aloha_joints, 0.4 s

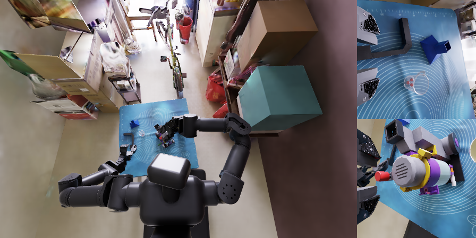R joints -88 -31 89 -117 133 -51 -41, 335 76 309, -16 47 -87, -93 -36 -2, 32. L joints 10 80 -54 -110 65 -15 31, 317 377 72, 71 -2 -70, -11 -99 -9, 39. Camera 74 -34 1341, 35 0 -94, -2 -100 -1
[0.168, 1.392, -0.941, -1.917, 1.142, -0.261, 0.535, 0.47, -1.541, -0.544, 1.562, -2.049, 2.316, -0.885, -0.716, 0.39]

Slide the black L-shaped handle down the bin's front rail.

[0.128, 1.338, -0.911, -1.891, 1.262, -0.200, 0.532, 0.47, -1.541, -0.544, 1.562, -2.049, 2.316, -0.885, -0.716, 0.41]
